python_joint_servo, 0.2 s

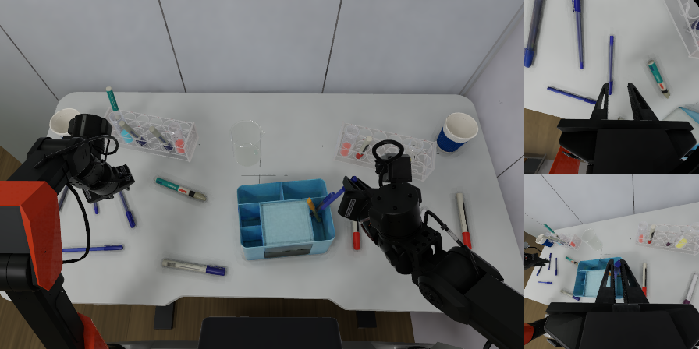R joints 37 82 -55 5 -18 32, 301 -155 238, 84 26 -47, 13 -95 -30, 9. L joints 0 115 -86 51 2 -29, 351 328 76, 20 5 -98, 49 -87 5, 32. Camera 5 -5 853, 45 1 -89, 1 -100 -1
right.servo_j([0.647, 1.434, -0.964, 0.091, -0.312, 0.554])
right.gripper.move(0.009)
left.servo_j([-0.006, 2.009, -1.496, 0.887, 0.034, -0.511])
left.gripper.move(0.032)

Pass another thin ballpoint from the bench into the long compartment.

right.gripper.move(0.000)
left.servo_j([0.002, 2.013, -1.472, 0.846, 0.055, -0.488])
